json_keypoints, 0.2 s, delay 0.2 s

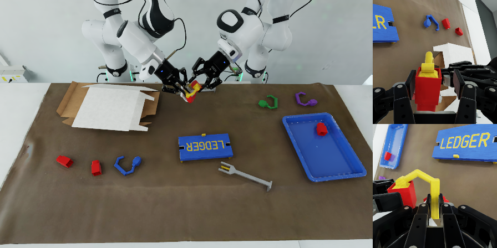R 388 -18 192, 21 67 -71, 31 -73 -60, 14. L 388 18 228, 43 -71 -55, -21 -67 71, 55. Camera 1041 -46 876, -58 3 -82, 2 100 2
{"right": {"points": [363.3, -98.8, 277.6, 382.7, -5.8, 202.4, 393.3, -30.7, 181.9]}, "left": {"points": [336.1, 104.0, 293.4, 379.9, -7.2, 254.2, 396.1, 43.6, 200.9]}}

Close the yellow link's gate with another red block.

{"right": {"points": [365.5, -98.3, 282.2, 389.0, -8.7, 205.3, 394.7, -23.3, 192.6]}, "left": {"points": [328.2, 109.6, 290.7, 372.6, -1.3, 251.0, 389.8, 50.4, 198.2]}}
